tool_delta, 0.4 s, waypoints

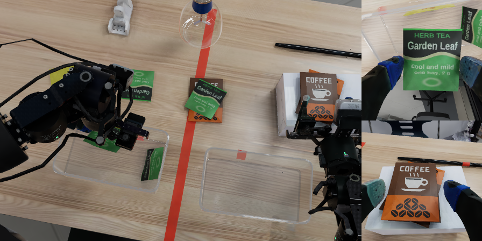R 273 787 295, 3 34 94, 100 1 -3, 69. L -133 785 226, -3 100 -6, 94 0 -35, 64. Camera 911, 0 95 31, 100 0 0

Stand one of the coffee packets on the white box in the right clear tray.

R486498506499500500516 L474506529497478497494
